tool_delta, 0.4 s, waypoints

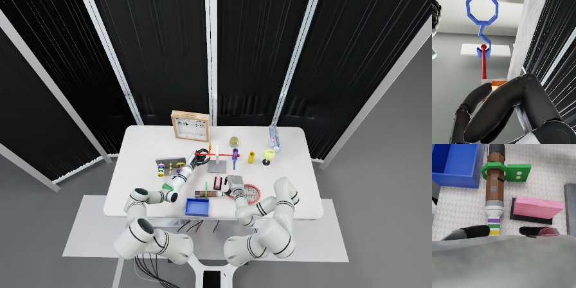R 49 1205 524, -61 79 -2, -3 0 100, 41, tips -18 93 115, -33 128 136, -29 87 77, -41 86 60, -60 81 54. L -44 1117 681, 89 -44 12, -7 12 99, 32, tips 17 93 113, 42 119 139, 36 84 80, 49 85 63, 64 81 53. Camera 1255, 0 83 56, 100 1 0

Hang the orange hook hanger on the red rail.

R500500500500500500506t500501499i500500500 L507484501505502498468t500500500i500500500
